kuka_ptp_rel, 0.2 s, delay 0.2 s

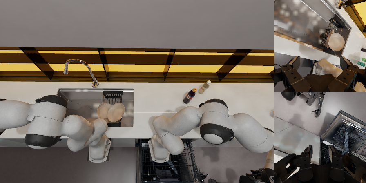R joints -61 17 -57 -112 19 116 -17, -223 -776 226, 9 4 -100, -43 90 0, 37. L joints 37 -4 47 -112 -17 77 13, 119 637 346, 27 -56 -78, 35 -70 62, 85. Camera -176 -41 1195, 49 -2 -87, 0 -100 2

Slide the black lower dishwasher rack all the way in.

R: PTP_REL {A1 -4.52, A2 0.64, A3 -0.52, A4 -3.40, A5 1.72, A6 1.13, A7 -4.17}
R: GRIP(19.0)
